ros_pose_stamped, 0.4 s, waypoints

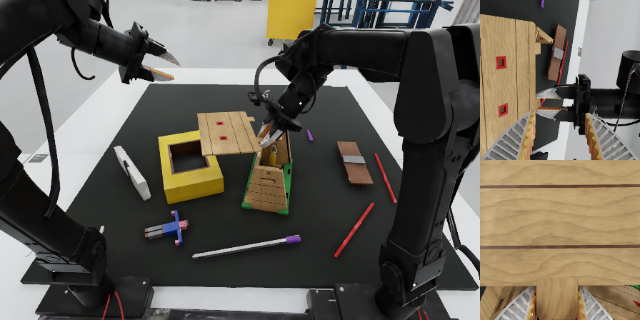R 299 -40 195, -13 53 -83, 98 21 -2, 19. L 326 160 354, 41 -75 -52, 17 -50 85, 28. Camera -208 -4 563, 76 3 -65, 4 -100 0
right_pose: {position: {x: 0.2991, y: -0.0405, z: 0.1954}, orientation: {x: -0.603, y: -0.744, z: -0.174, w: 0.229}}
right_gripper: {position: 0.0194}
left_pose: {position: {x: 0.3262, y: 0.1598, z: 0.3544}, orientation: {x: 0.853, y: 0.178, z: 0.144, w: 0.468}}
left_gripper: {position: 0.0285}

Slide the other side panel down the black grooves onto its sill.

right_pose: {position: {x: 0.3114, y: -0.0409, z: 0.2252}, orientation: {x: -0.627, y: -0.668, z: -0.288, w: 0.280}}
right_gripper: {position: 0.0000}
left_pose: {position: {x: 0.3642, y: 0.1183, z: 0.3407}, orientation: {x: 0.835, y: 0.076, z: 0.221, w: 0.498}}
left_gripper: {position: 0.0279}
